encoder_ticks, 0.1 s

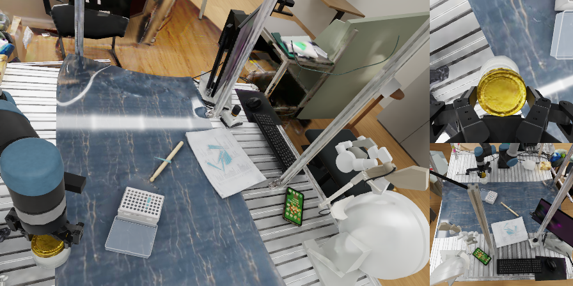R joints -243 -102 139 -127 -90 -129, 266 -228 118, 0 0 -100, 91 -41 0, 68. Camera 325 -508 782, 46 56 -69, 89 -31 34
-718,889,3631,605,1025,580,68

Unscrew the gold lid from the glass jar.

-719,961,3566,598,1025,578,60
